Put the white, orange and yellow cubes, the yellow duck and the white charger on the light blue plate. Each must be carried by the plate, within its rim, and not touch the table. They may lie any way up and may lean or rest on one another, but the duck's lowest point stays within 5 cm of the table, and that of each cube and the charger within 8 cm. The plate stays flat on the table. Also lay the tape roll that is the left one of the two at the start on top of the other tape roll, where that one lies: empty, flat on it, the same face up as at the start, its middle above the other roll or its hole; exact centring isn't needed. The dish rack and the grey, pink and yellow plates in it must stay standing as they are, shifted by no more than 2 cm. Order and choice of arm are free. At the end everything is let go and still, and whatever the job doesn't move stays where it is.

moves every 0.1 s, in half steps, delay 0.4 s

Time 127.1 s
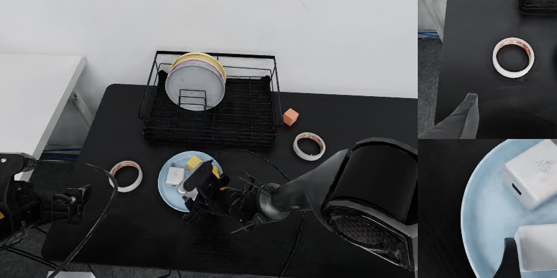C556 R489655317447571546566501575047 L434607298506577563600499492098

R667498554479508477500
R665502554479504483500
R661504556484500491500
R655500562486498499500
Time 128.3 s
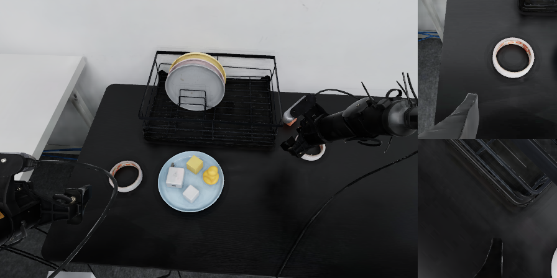C556 R560648355466585541575498566062 L434607298506577563600499492098

R509498558513494519500
R504496540509494516500
R499494518505496512500
R496492504502496508500
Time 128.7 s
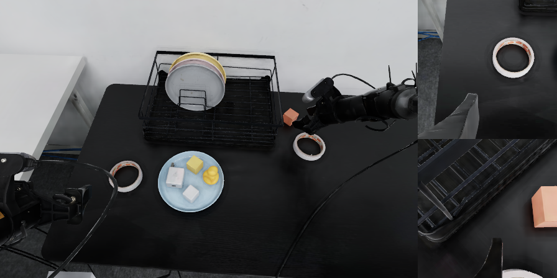C556 R569650374457576549575499567062 L434607298506577563600499492098

R494492496500496506500
R494492496500496506500
R494492496500496506500
R494494496500496506500
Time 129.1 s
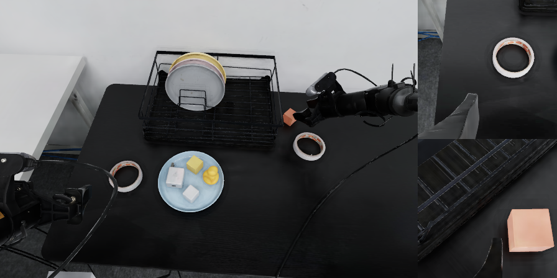C556 R570651380454572551574500567062 L434607298506577563600499492098

R494494496
R498496498
hold
hold
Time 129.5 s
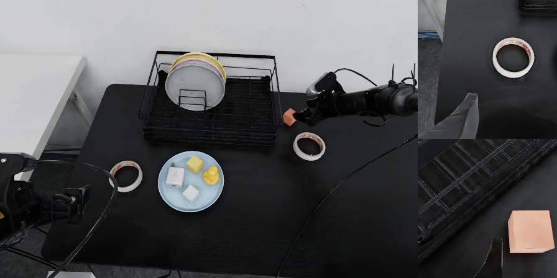C556 R570650379452572551573501568062 L434607298506577563600499492098

hold
hold
hold
R494516508
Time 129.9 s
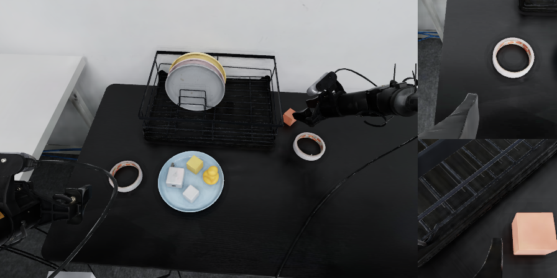C556 R569650379451571551573502568062 L434607298506577563600499492098

R491532516
R485550523
R481562527
R479558525
R479550523
R485536519
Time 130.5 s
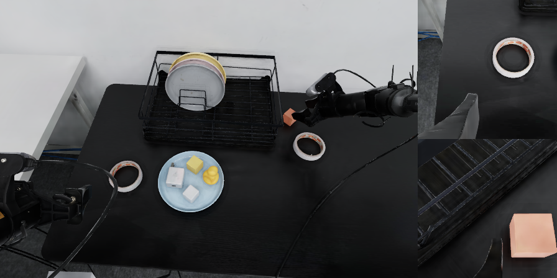C556 R569654381450570551573503568062 L434607298506577563600499492098

R491524516
R495514510
R498506506
R500504504
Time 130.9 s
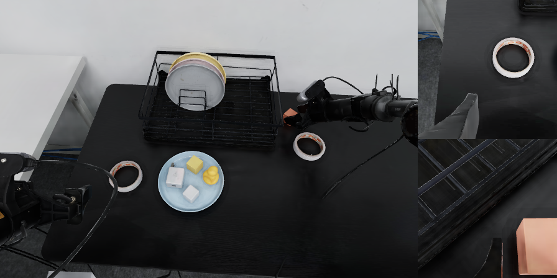C556 R566662384450571550573503569062 L434607298506577563600499492098

R500502504
R500502504
R500504504
R500502504
